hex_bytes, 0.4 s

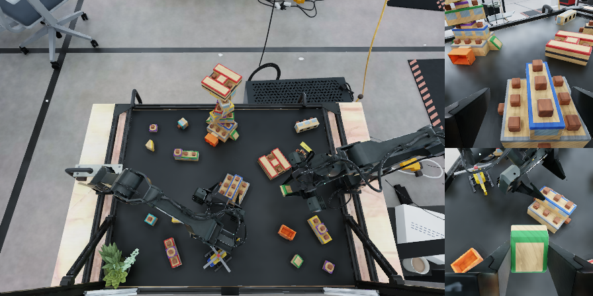R 206 823 226, -68 71 -18, -26 0 97, 31. L 13 931 251, 41 35 84, 89 5 -45, 80. Camera 1010, 0 91 41, 100 0 0

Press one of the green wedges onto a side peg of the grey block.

800800800800800800FFD7F68228527E481B7D56CA
